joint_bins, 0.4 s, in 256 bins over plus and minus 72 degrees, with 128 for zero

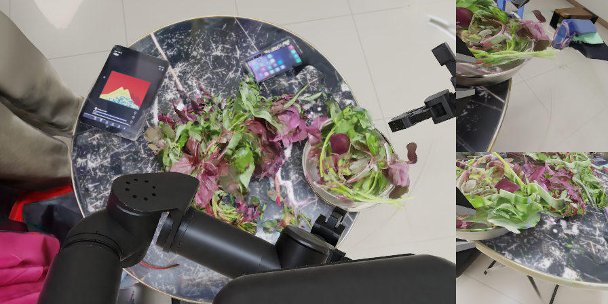R joints -47 -41 57 -33 -28 37 84, 425 -378 89, -9 71 -70, 44 -60 -67, 30. L joints -51 2 -115 -109 25 66 25, 216 -195 90, 43 -58 -69, -70 27 -66, 30. Camera 165 58 909, 27 -3 -96, -10 -100 0

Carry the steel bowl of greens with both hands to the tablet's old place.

129 129 128 129 128 127 127 59 128 127 128 131 127 125 127 72
